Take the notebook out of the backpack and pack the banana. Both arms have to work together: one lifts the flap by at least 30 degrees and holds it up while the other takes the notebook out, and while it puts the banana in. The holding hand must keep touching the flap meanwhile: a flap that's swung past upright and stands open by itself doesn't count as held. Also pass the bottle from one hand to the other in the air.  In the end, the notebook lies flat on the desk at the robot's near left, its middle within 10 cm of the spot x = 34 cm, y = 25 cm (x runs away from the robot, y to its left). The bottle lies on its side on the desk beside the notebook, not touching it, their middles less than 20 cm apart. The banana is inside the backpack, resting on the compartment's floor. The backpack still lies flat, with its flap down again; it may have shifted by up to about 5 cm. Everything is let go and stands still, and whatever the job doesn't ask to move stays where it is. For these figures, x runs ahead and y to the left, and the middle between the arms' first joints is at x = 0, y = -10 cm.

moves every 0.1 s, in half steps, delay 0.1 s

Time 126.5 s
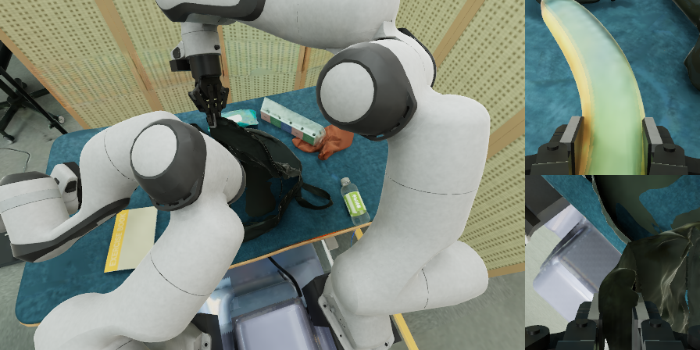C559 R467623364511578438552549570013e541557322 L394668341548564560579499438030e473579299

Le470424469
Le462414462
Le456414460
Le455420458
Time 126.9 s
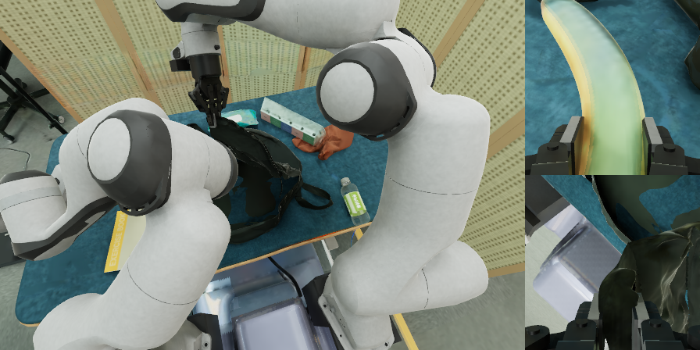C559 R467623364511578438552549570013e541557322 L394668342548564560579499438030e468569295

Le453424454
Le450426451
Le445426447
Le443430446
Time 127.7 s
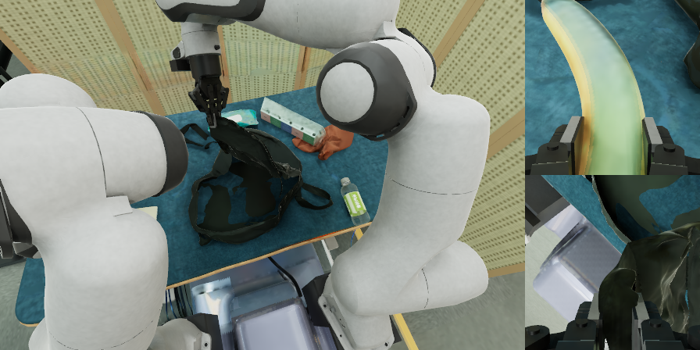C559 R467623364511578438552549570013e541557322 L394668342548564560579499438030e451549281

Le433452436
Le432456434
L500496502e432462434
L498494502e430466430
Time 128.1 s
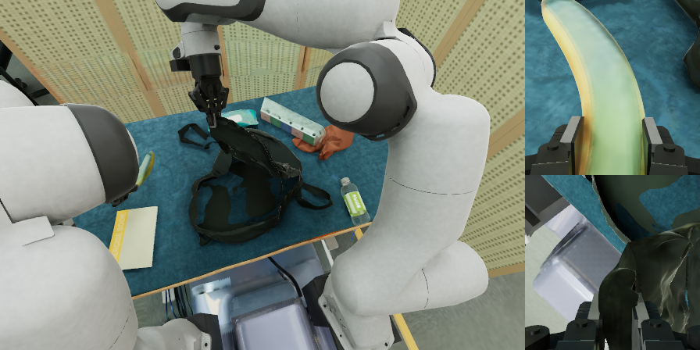C559 R467623364511578438552549570013e541557322 L394669341548564560579498438030e441543272

L498494502e429470428
L498492502e431474426
L497490505
L495486507
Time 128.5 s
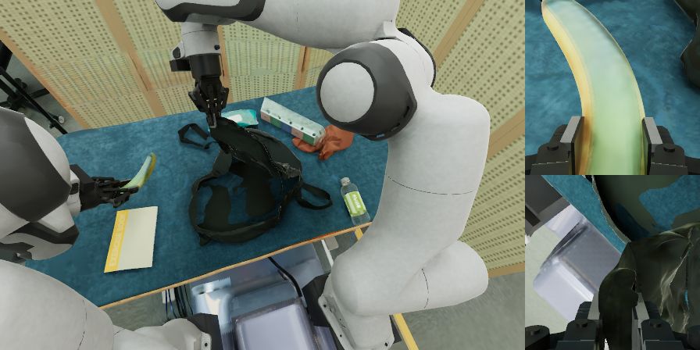C559 R467623364511578438552549570013e541557322 L394670341549564560579497439030e432539264

L498486509
L499490504
L494490499
L495496497
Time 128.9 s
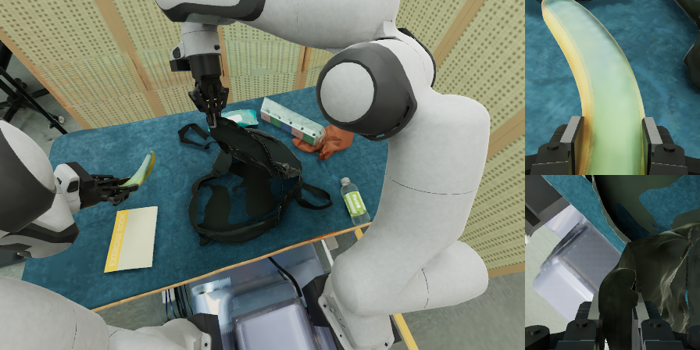C559 R467623364511578438552549570013e541557322 L394668342548564560578499438030e430538262

hold
hold
hold
hold
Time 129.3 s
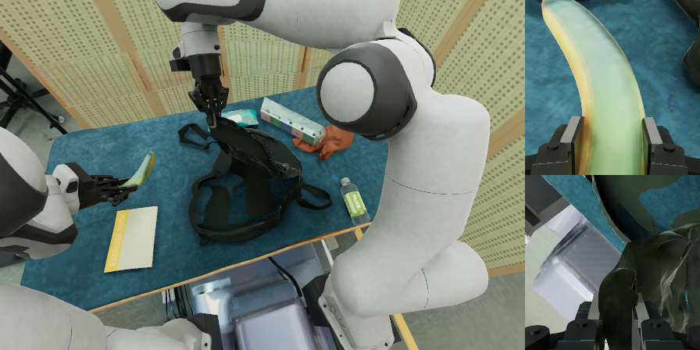C559 R467623364511578438552549570013e541557322 L394668341548564560579499438030e429538261

hold
hold
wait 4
L517500493500506502490
L533502483500512500490
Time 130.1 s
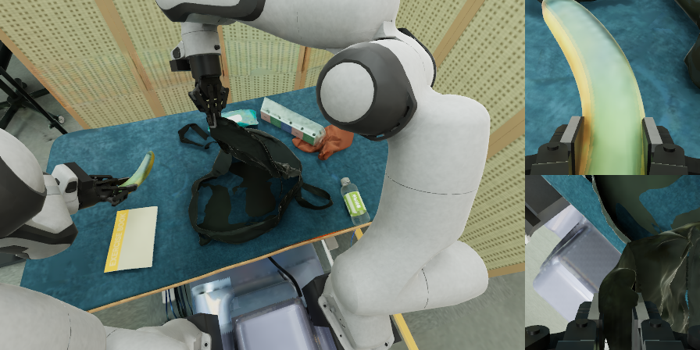C559 R467623364511578438552549570013e541557322 L395668341548564559578500437030e429538259

L572506464500522500490
L597508451500532500490
L619508441500540500490
L619508439500542500490
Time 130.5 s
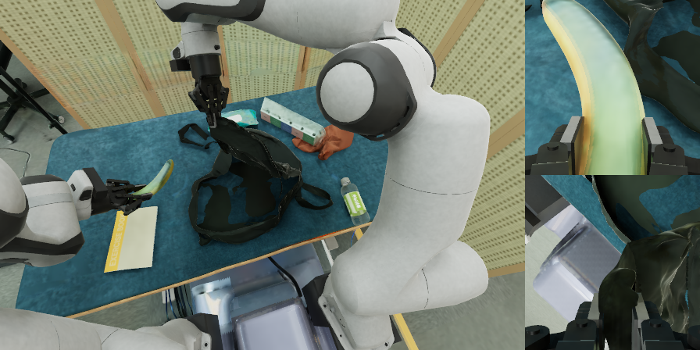C559 R467623364511578438552549570013e541557322 L414669332561564547561500421030e430536253

L622510436500542500490
L622510436500542500490
L625512450500540502490
L625514462500536502490
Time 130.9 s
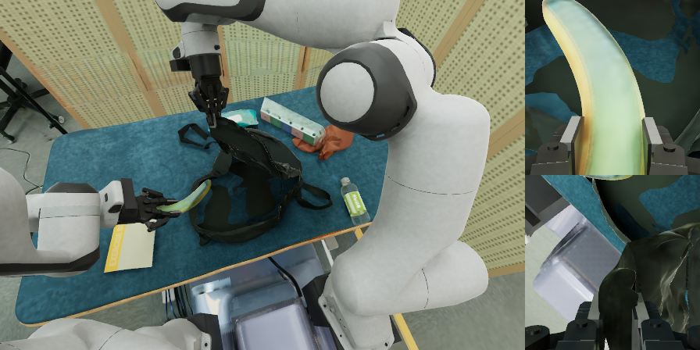C559 R467623364511578438552549570013e541557322 L440671319572564526533501406030e432534247

L621522495498524500490
L616526521498514500490
L603532548500508502490
L597532559
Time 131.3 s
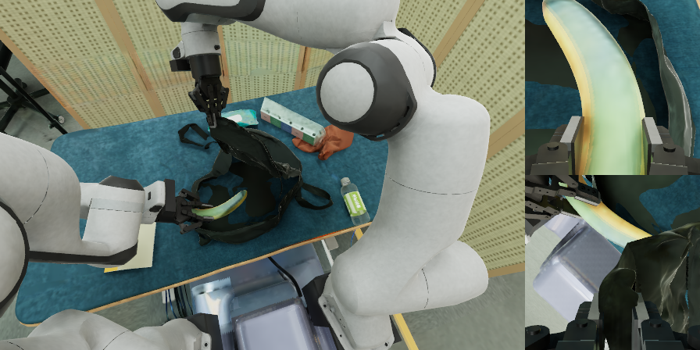C559 R467623364511578438552549570013e541557322 L464676321575565515519500402030e439535253

L581534564
L575540561
L560548558
L549550556
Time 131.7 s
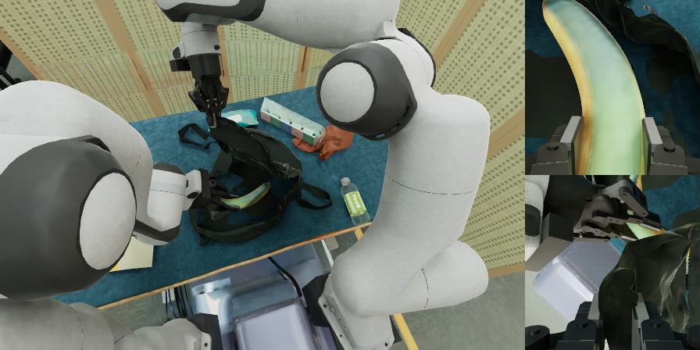C559 R467623364511578438552549570013e541557322 L481684334575565515520500402030e450541267

L536550552
L534548549
L520542531
L509536513
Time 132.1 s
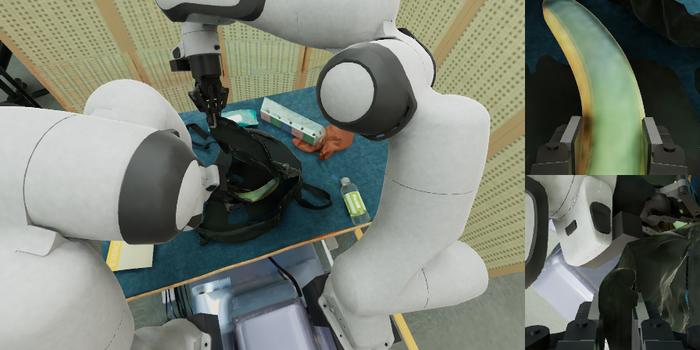C559 R467623364511578438552549570013e541557322 L487693343575565515520500402030e458548278

L498518500
L500506502
L500504500
L500504500
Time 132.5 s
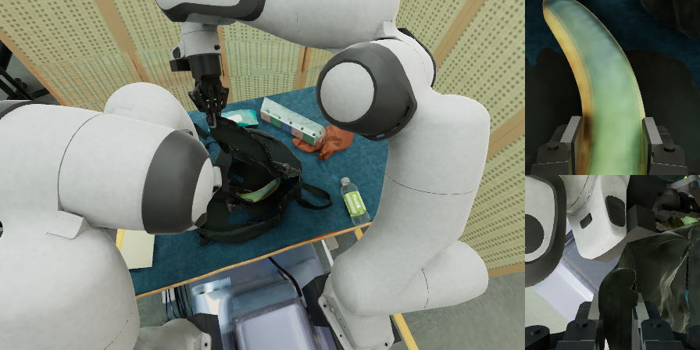C559 R467623364511577438552549570013e541557322 L487695343575564515520500402030e460551281

L498504500
L498504500
L498504500
L498504500
L498504500500500500532
L498504500500500500532
L498502500500500500532
L500498500500500500524
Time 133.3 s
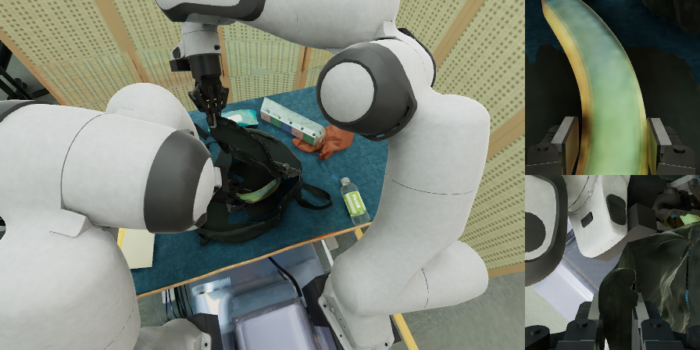C559 R467623364511577438552549570013e541557322 L487696343575565515520500402046e460551281

L494482499500500500516
R500500498 L485468495500500500508
L468446492
L459434488
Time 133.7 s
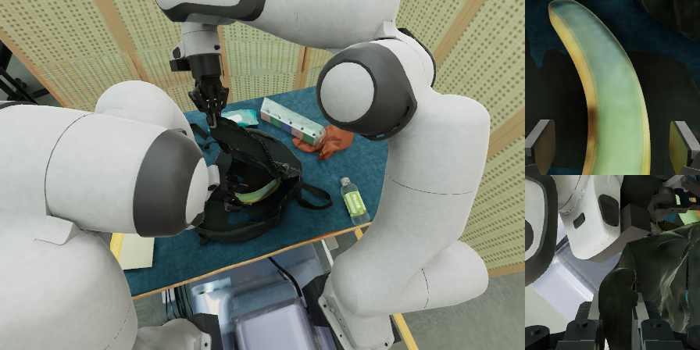C559 R467623364511577438552549570013e541557322 L484690343575565516520501402062e456547277

L436424484
L418418477
L399414474
L395412473
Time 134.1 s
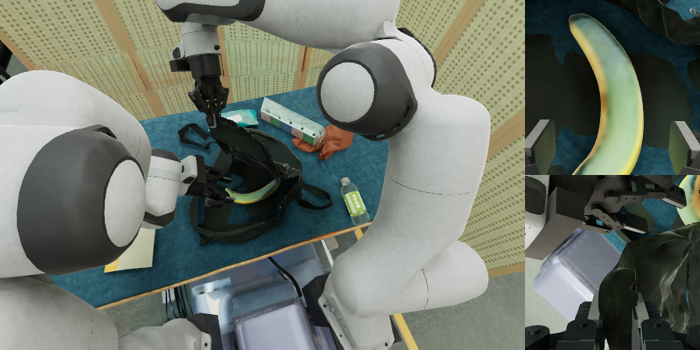C559 R467623363511578438552549570013e541557322 L468674340574565517521501402062e445539263

L387420475496500503500
L384428477497500505500
R496506491506500497490 L379440483496502509500
R491512483509500494490 L375448487496502511500
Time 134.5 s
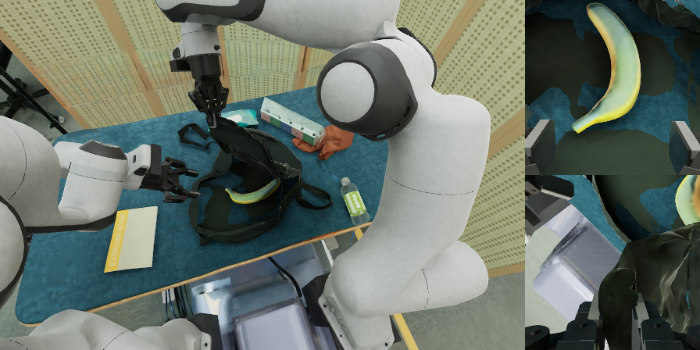C559 R466623363511578438553548570013e541555320 L443659336572567517521501402062e434534248

R481524465519500490490 L372458492494502513500
R475534454524500487490 L372460492494500513500
R474542448528500485490 L368464493495500515500
R474544448526498485490 L369464495495502515500
